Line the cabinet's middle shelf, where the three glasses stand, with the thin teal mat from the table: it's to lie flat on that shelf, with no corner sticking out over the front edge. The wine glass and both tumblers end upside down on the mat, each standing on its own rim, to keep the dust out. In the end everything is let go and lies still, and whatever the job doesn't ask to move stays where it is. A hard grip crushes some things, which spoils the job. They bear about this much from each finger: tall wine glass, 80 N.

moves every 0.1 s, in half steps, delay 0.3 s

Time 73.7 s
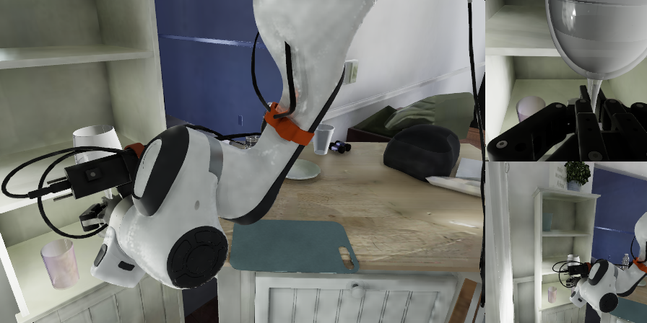C524 R437583384440526576578497563010e555479334

R470566499502496512490
R470570501502496512490
R467578502502496512490
R465562501504496512490
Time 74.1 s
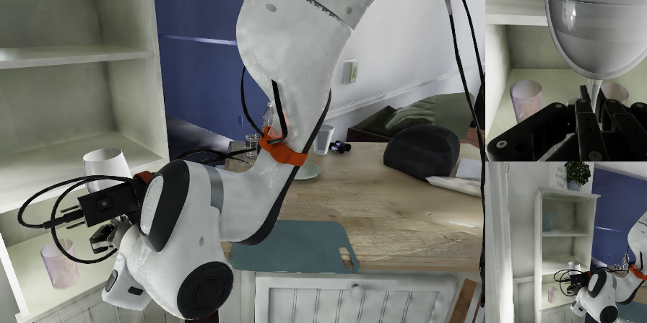C524 R439594384440525576578497562010e549483336

R462568504504496512490
R461574506504496512490
R461584506502496512490
R461564506502496512490
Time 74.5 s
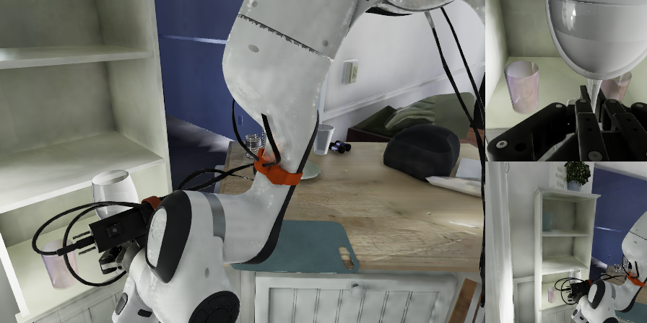C524 R440605384440525576578497562010e543489338

R446558524502496512490
R432552542504496512490
R426546550504496512490
R417536562502496512490
